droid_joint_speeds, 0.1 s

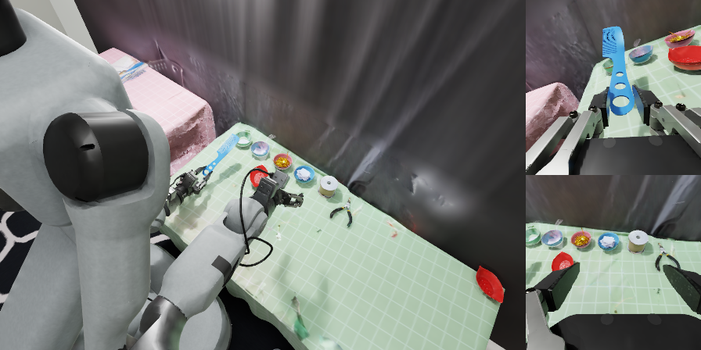R joints -93 74 28 114 15 -26 2, 417 -212 222, 80 10 -59, 11 -99 -2, 100. L joints 81 -86 -2 -63 15 -26 -43, 371 134 83, 96 14 -23, 6 -95 -31, 28. Camera -78 -510 1009, 48 39 -78, 63 -78 0

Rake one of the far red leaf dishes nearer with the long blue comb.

[0.00, 0.00, 0.00, 0.00, 0.00, 0.00, 0.00, 0.00, -0.07, -0.13, 0.09, 0.17, -0.30, -0.35, 0.32, 1.00]
